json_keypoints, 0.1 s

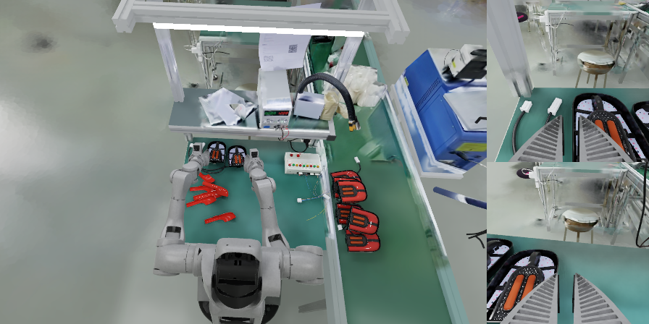R 650 -28 88, 77 12 -62, 15 -99 0, 20. L 669 235 87, 77 -3 -63, -2 -100 2, 20. Camera -165 -12 1384, 51 2 -86, 5 -100 1
{"right": {"points": [556.9, -42.3, 162.9, 646.7, -8.9, 87.9, 652.6, -48.1, 88.0]}, "left": {"points": [576.2, 238.4, 162.7, 668.8, 215.1, 87.4, 669.4, 254.9, 86.4]}}

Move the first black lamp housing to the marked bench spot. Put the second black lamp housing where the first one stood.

{"right": {"points": [570.7, -35.0, 162.9, 659.7, -1.2, 87.0, 665.9, -40.6, 87.3]}, "left": {"points": [588.0, 239.4, 162.5, 680.4, 216.0, 87.0, 681.4, 255.9, 86.4]}}
